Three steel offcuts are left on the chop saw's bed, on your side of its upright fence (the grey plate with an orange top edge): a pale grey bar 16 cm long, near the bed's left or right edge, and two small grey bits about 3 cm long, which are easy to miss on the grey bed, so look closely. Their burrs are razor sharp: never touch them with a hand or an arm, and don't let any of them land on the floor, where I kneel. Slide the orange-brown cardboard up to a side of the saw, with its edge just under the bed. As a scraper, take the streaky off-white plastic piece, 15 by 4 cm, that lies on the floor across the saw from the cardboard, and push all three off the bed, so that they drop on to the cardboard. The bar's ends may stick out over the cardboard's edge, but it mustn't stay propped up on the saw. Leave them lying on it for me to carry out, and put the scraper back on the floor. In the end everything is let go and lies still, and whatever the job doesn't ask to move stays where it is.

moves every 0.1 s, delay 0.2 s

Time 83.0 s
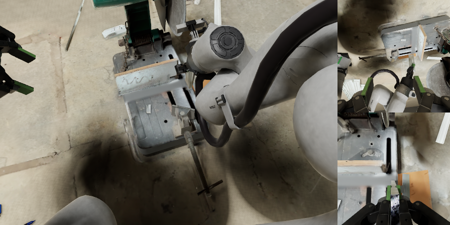C559 R511664393484583553594495535011e553546278 L427602335548586517482491598075e470547231

R473491468498504497490
R471491468499504497490
R471490468499504497490
R474491470500504497490
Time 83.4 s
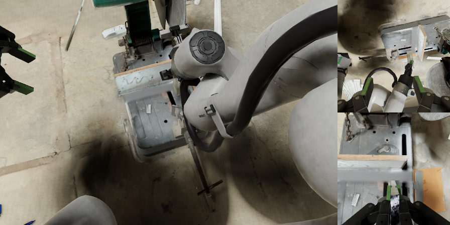C559 R498664385483584551593497536011e550545275 L427602335548586517482491598075e470547231

R473491470500504497490
R472491471500504497490
R474490473500504497490
R473490475500504497490
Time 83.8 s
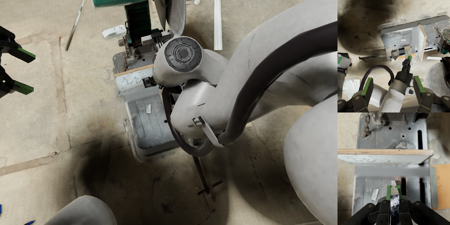C559 R486663377482585549593498537011e547544272 L427602335548586517482491598075e470547231

R473489477501504497490
R475490479501505497490
R485490484501505497490
R492497488502504497490
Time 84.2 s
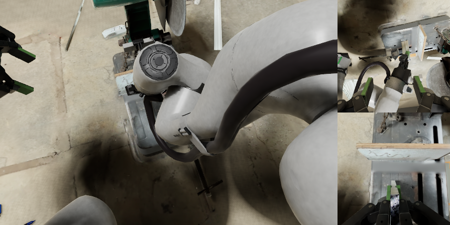C559 R476663371482586547593499537011e545544270 L427602335548586517482491598075e470547231

R497502491502504497490
R499506493502504497490
R498507494501504497490
R498507496501504497490
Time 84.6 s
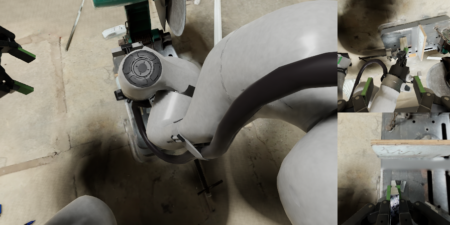C559 R468663366482587547593499536011e544544270 L427602335548586517482491598075e470547231

R498505497501503498490
R501505499502503498490
R504505500502503497490
R506506501503503497490
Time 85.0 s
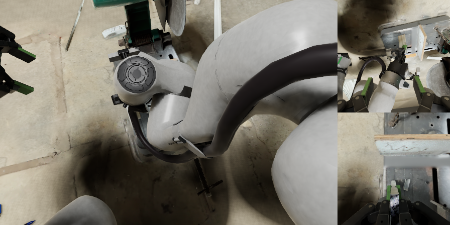C559 R466666364483587546593499536011e543545272 L427602335548586517482491598075e470547231

R507505501503504497490
R508505501502504497490
R508505501501504498490
R508505501501503498490
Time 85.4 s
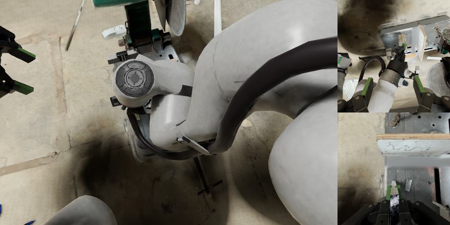C559 R465667364483587547593499536011e543545274 L427602335548586517482491598075e470547231

R508505501501503497490
R508505501501503497490
R509505501501503497490
R509505501501503497490
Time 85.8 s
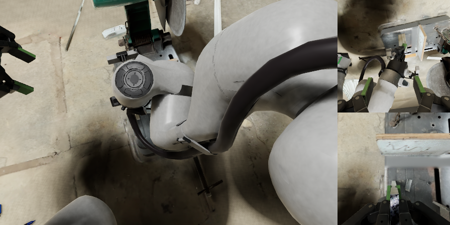C559 R465667364483586547593499536011e543545274 L427602335548586517482491598075e470547231

R509505501501503498490
R513506501503503498490
R518506502505503499490
R531505507505503499490
R543505513503503499490
R553505515501503498490
R558505514500503498490
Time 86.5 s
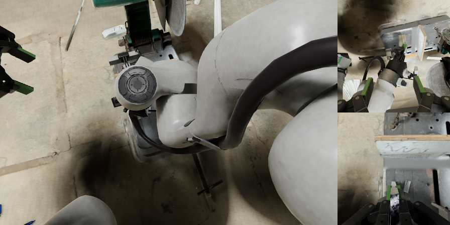C559 R467667365482585550593498536011e544545274 L427602335548586517482491598075e470547231

R561505512500502497490
R564505510500502495490
R500500500500500500490
R500500500
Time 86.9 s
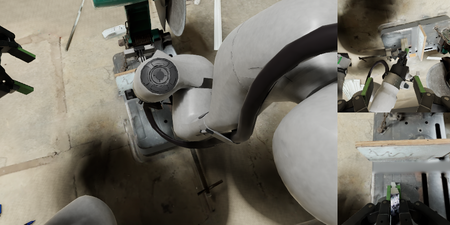C559 R474667370480584550594501535011e546545275 L427602335548586517482491598075e470547231

R491500495
R495500495
R500500496
R502500497
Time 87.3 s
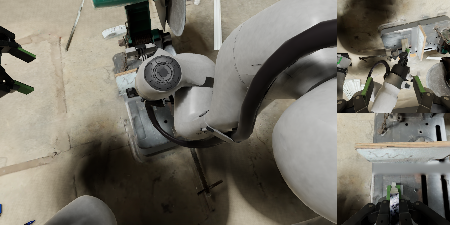C559 R474667371479584550593502536011e546546276 L427602335548586517482491598075e470547231

R502500497
R507501498500503499490
R512501499500505499490
R521502501500505498490
R530502503501504497490
R540502505501503496490
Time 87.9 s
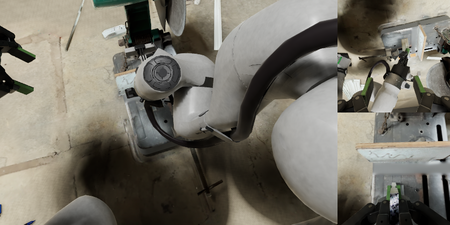C559 R474667371479584550593503536011e546546276 L427602335548586517482491598075e470547231

R549502506501503495490
R554502506502502494490
R557502505502501494490
R557502504502500493490
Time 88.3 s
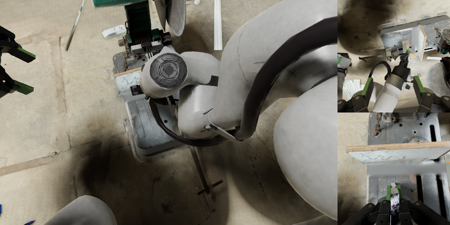C559 R479667374480584551595503533012e547546276 L427602335548586517482491598075e470547231

R556502503502500493490
R556502503502499493490
R555502503502499494490
R556501503501499494490
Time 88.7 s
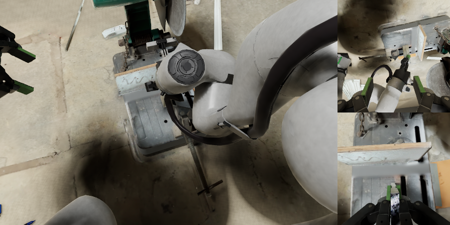C559 R489667377482584552595501531012e548545276 L427602335548586517482491598075e470547231

R556501503501499495490
R550501501500499496490
R544502499500500497490
R537501497500500497490
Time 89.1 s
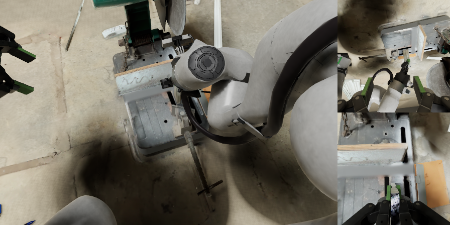C559 R502667381484583553595498532012e551545276 L427602335548586517482491598075e470547231

R534501496500500497490
R532501496500500497490
R532501496500500497490
R532501496500500497490
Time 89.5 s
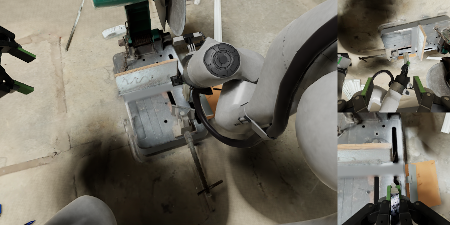C559 R509668383484583553595498532011e553545276 L427602335548586517482491598075e470547231

R532501497500500497490
R532501497500500497490
R532501498500500497490
R532504499499500497490
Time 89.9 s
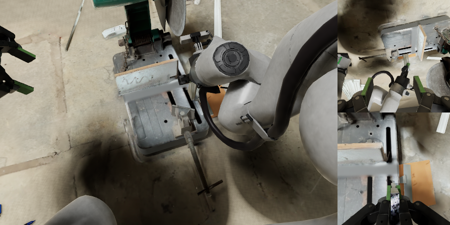C559 R514668385485583553595497532011e554545276 L427602335548586517482491598075e470547231

R527504498498500498490
R521504496497499498490
R512502494497498499490
R507500493497497500490
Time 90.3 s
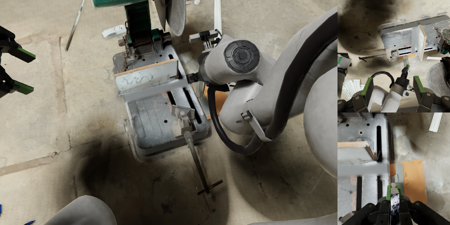C559 R520669386486584553595496531011e555545276 L427602335548586517482491598075e470547231

R507497492497497500490e517497490
R518500496492496501490e545502495
R532504502486495504490e580512502
R543505508480494507490e606525507
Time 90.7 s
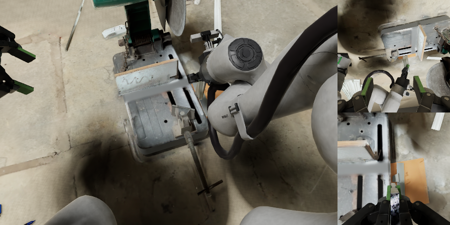C559 R520669386484585551595498532011e558545276 L427602335548586517482491598075e470547231

R549502516476493511490e622537511
R549496525475492515490e626548514
R545494528476491519490
R537501524477491519490
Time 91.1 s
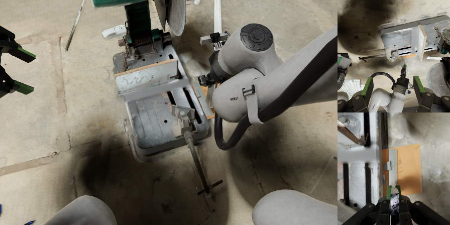C559 R529675384486592537595501533011e570547278 L427602335548586517482491598075e470547231

R531507517477492518490
R531511516477492515490
R533512517476492512490
R535512519476492510490
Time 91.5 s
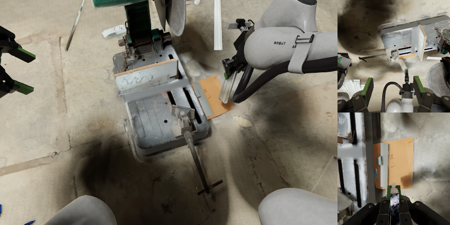C559 R545674392468594509590528535011e600564285 L427602335548586517482491598075e470547231

R537513520477493509490
R539515521479493509490
R539520521482494507490
R539524520484495506490e485550549
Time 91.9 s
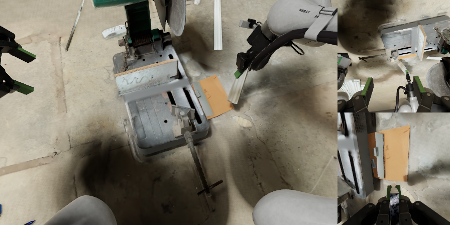C559 R554677395458590486584544532011e607577294 L427602335548586517482491598075e470547231

R535528518488496504490e484543541
R531529516492497502490
R522521512496498500490
R516513508
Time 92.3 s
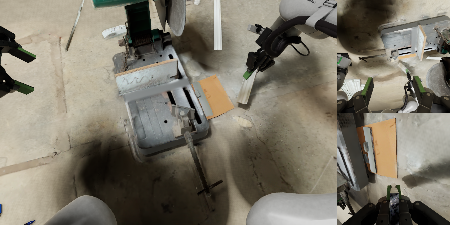C559 R564685399452582469578556527011e606592306 L427602335548586517482491598075e470547231

R513507504
R512504502499499496490
R511502503499498496490
R510502504499498496490
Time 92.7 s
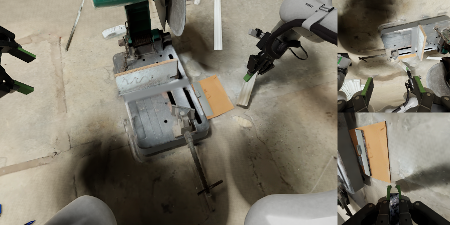C559 R566692402449579467576559526011e605600311 L427602335548586517482491598075e470547231

R504505511499498496490
R500509516500498496490
R496514519500499495490
R493519521500499495490
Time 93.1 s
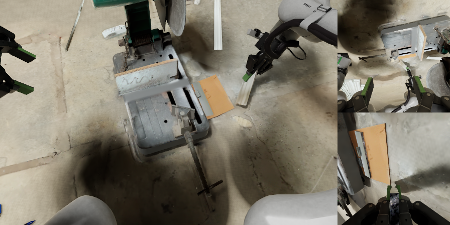C559 R565693403449579466576560526011e604601313 L427602335548586517482491598075e470547231

R497517517500499495490
R497520515500500496490
R499520512500500496490
R500521511499500495490
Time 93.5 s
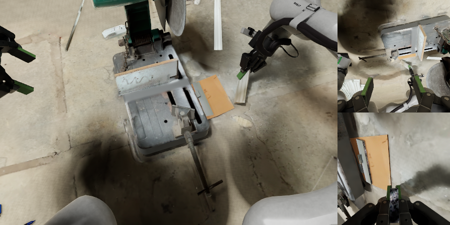C559 R560695407450579466576560527011e600605317 L427602335548586517482491598075e470547231

R503519508499500495490
R503519506499500495490
R504518504499500494490
R504519503499500494490
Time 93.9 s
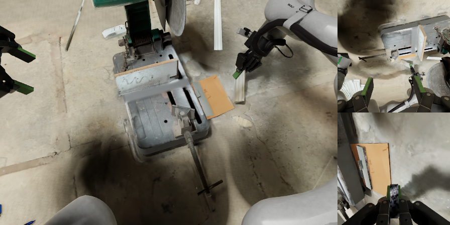C559 R558698410449579466575560526011e597608319 L427602335548586517482491598075e470547231

R504519503499499494490
R503520503499500494490
R503521502499500494490
R505519501500500494490
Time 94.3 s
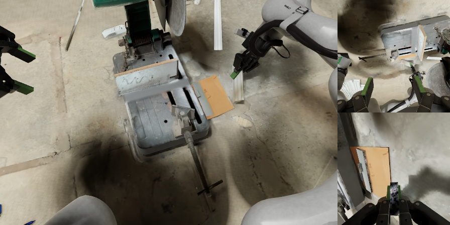C559 R556700411448579466575561526011e596610320 L427602335548586517482491598075e470547231

R508517501500500494490
R510515500499500493490
R510514499499500493490
R510514499499499493490
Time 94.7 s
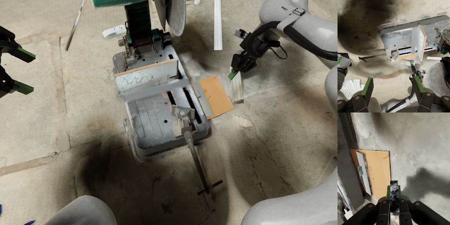C559 R554701412448578466575561526011e595611321 L427602335548586517482491598075e470547231

R511513499499499493490
R512512499500500493490
R513511499500500493490
R513511499500500493490
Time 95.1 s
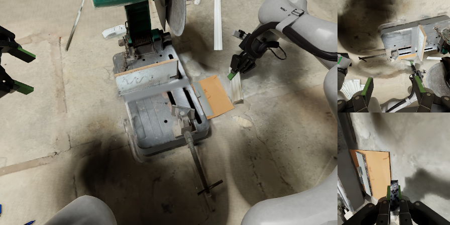C559 R554702411448578466575561526011e595612321 L427602335548586517482491598075e470547231

R513510499500500493524
R512508499500499493524
R513505500500499493524
R512497502500499495515
R517485508501500495505
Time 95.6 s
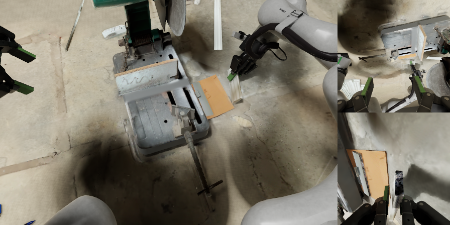C559 R555703411449579465576560526025e594612321 L427602335548586517482491598075e470547231

R522476512501500495500
R527461514500499495500
R528449515500499496500
R523435513500498496500
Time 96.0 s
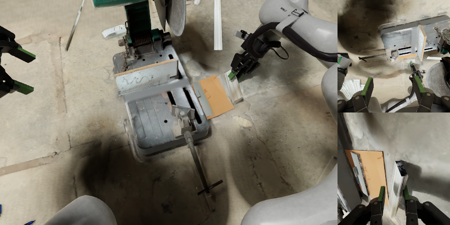C559 R557702412450579466576559525035e594612322 L427602335548586517482491598075e470547231

R518427511501498497500
R512422507
R509421505
R508429503
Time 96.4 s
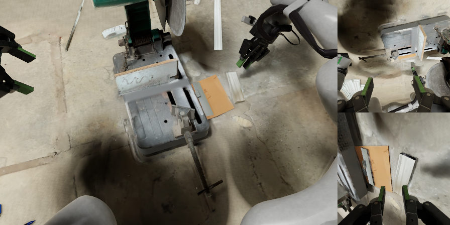C559 R562686416451580466577558526035e590609323 L427602335548586517482491598075e470547231

R508438502
R506458501
R504475500
R504487499
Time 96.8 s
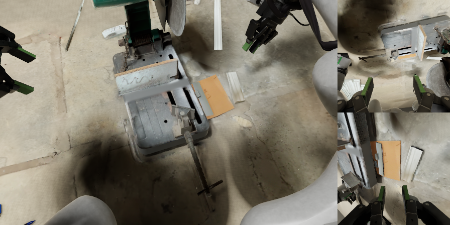C559 R564668417452581466577557528035e587605324 L427602335548586517482491598075e470547231

R504491498
R504492498
R504492499
R504492499
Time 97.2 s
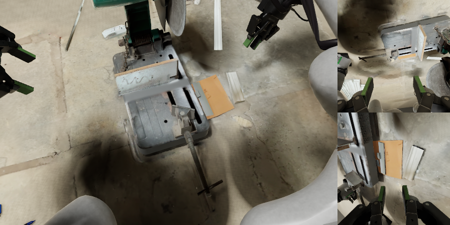C559 R564665418453581466577557528035e585604324 L427602335548586517482491598075e470547231

R503494500
R501497500
hold
hold
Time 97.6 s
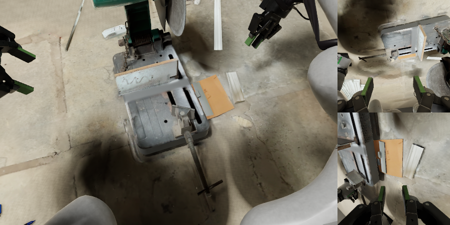C559 R565663418452581466577557527035e585604324 L427602335548586517482491598075e470547231

hold
hold
hold
hold
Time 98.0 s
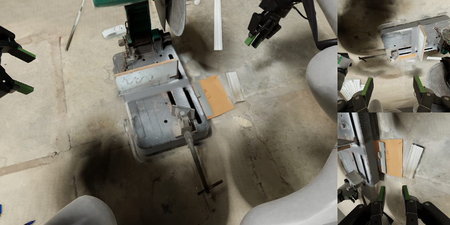C559 R565663418453581466578557527035e584604324 L427602335548586517482491598075e470547231

hold
hold
hold
hold
